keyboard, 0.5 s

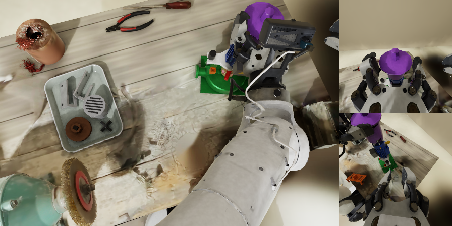R 374 452 277, -76 50 42, 48 1 88, 28. L 202 409 276, 6 1 100, 100 0 -6, 91. Camera 703, 4 98 21, 100 -4 0

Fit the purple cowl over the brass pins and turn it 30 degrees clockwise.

L> d2 f15 w1 x40
